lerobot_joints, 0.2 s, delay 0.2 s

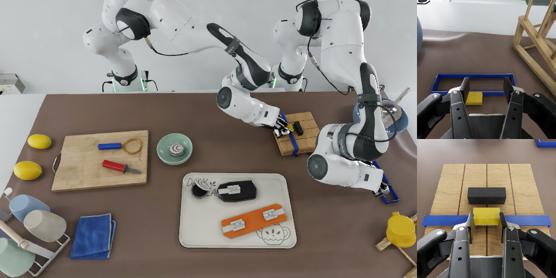R joints 39 38 18 -91 64 154 -99, 411 294 66, -10 78 -62, 99 13 -1, 34. L joints -13 35 4 -92 57 100 -129, 643 573 74, -12 86 -50, 99 13 0, 56. Camera 1044 -44 891, -58 3 -81, 3 100 1
{"right_j1.pos": 39.5, "right_j2.pos": 38.4, "right_j3.pos": 17.9, "right_j4.pos": -91.4, "right_j5.pos": 64.4, "right_j6.pos": 154.3, "right_j7.pos": -99.3, "right_grip.pos": 38, "left_j1.pos": -12.8, "left_j2.pos": 35.1, "left_j3.pos": 4.2, "left_j4.pos": -92.5, "left_j5.pos": 57.3, "left_j6.pos": 100.2, "left_j7.pos": -128.7, "left_grip.pos": 64}

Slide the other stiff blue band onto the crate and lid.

{"right_j1.pos": 39.2, "right_j2.pos": 39.4, "right_j3.pos": 18.2, "right_j4.pos": -90.5, "right_j5.pos": 64.8, "right_j6.pos": 154.0, "right_j7.pos": -100.2, "right_grip.pos": 0, "left_j1.pos": -12.9, "left_j2.pos": 34.0, "left_j3.pos": 4.0, "left_j4.pos": -98.0, "left_j5.pos": 58.1, "left_j6.pos": 102.2, "left_j7.pos": -132.4, "left_grip.pos": 63}
